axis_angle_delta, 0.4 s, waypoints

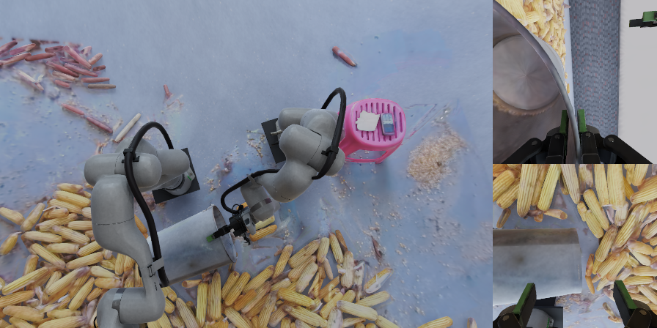R 500 -511 477, 0 -1 -100, 7 -100 1, 86. L 329 -234 300, 18 -98 -5, -1 -5 100, 9. Camera 307 -56 1672, -18 6 -98, 32 95 0

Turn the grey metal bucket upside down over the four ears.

right position: -0.5 0.7 -0.1; rotation: 1.00 0.02 -0.03 0.6; gripper: 8.6
left position: -0.2 6.5 -2.4; rotation: -0.98 0.00 0.20 6.6; gripper: 0.0
